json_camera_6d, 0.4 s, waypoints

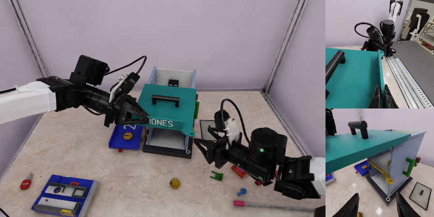R 123 82 614, -65 -34 68, 75 -41 52, 59. L -47 25 548, 94 35 -3, -22 52 -83, 8. Camera 664, 0 -76 -65
{"right": {"position": [0.123, 0.082, 0.614], "rotation": [-0.103, -0.845, -0.525, 0.749, -0.413, 0.517], "gripper": 0.059}, "left": {"position": [-0.047, 0.025, 0.548], "rotation": [0.277, -0.778, -0.564, -0.220, 0.520, -0.825], "gripper": 0.008}}

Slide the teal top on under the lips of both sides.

{"right": {"position": [0.123, 0.082, 0.614], "rotation": [-0.104, -0.844, -0.526, 0.749, -0.414, 0.517], "gripper": 0.060}, "left": {"position": [-0.044, 0.004, 0.564], "rotation": [0.269, -0.727, -0.632, -0.177, 0.608, -0.774], "gripper": 0.006}}
